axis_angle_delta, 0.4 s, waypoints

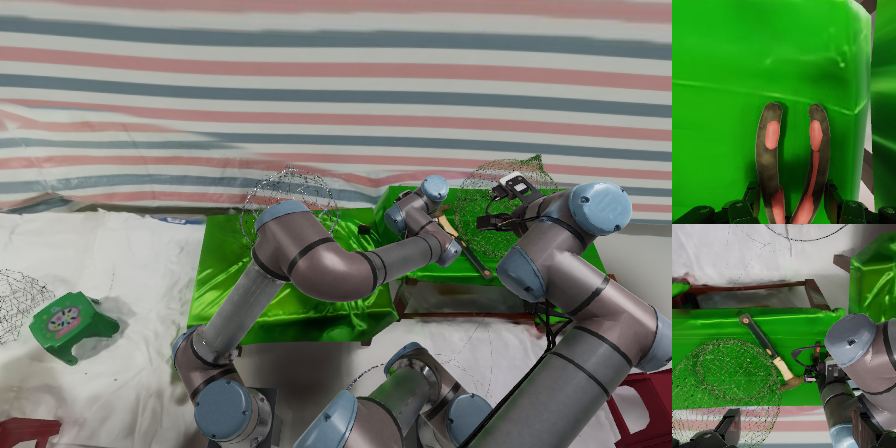R 374 -333 415, 49 0 -87, 1 100 0, 88. L 613 -222 22, 18 1 -98, -7 100 -1, 54. Camera -88 26 1076, 56 2 -83, 5 -100 1

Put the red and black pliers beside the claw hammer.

left position: -0.1 0.0 -0.2; rotation: 0.52 0.61 0.60 0.1; gripper: 7.4
